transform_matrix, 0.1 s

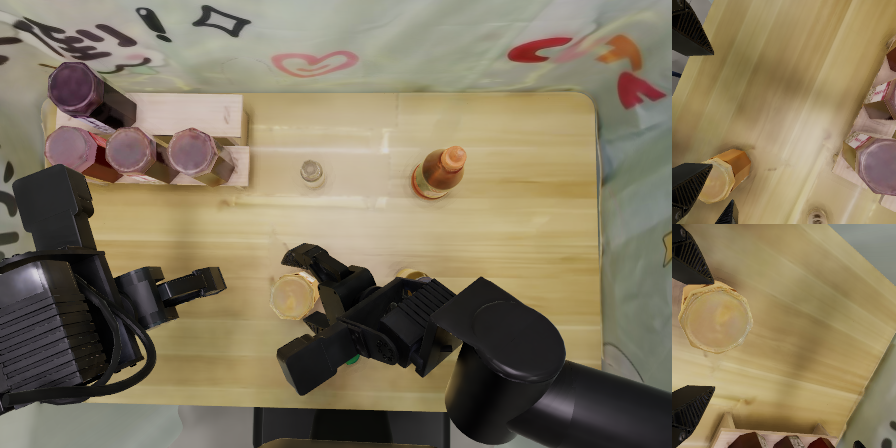R 110 85 119, 8 60 -80, 89 32 33, 90. L 99 218 237, -3 2 -100, 41 -91 -3, 95. Camera 161 4 785, 7 4 -100, 3 -100 -4
right matrix: -0.453 0.888 0.081 0.110 0.733 0.320 0.600 0.085 0.507 0.332 -0.796 0.119; gripper: 0.090
left matrix: 0.913 0.407 -0.034 0.099 0.408 -0.913 0.020 0.218 -0.023 -0.032 -0.999 0.237; gripper: 0.095

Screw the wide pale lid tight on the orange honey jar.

right matrix: -0.270 0.926 0.263 0.095 0.739 0.024 0.673 0.077 0.617 0.376 -0.691 0.092
left matrix: 0.885 0.466 -0.001 0.136 0.466 -0.885 -0.003 0.170 -0.002 0.002 -1.000 0.232
